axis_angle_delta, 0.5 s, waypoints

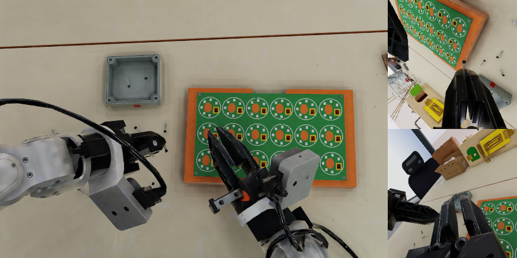R 308 10 115, 85 52 -1, 49 -81 -31, 9. L 308 86 89, 31 -53 -79, -18 78 -59, 2. Camera 163 -12 690, 26 9 -96, 1 -100 -8

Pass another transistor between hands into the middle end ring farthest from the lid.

right position: -0.1 0.3 0.1; rotation: 0.12 -0.53 0.84 0.7; gripper: 1.0
left position: 0.8 -2.1 1.7; rotation: -0.72 0.25 0.64 24.3; gripper: 0.0
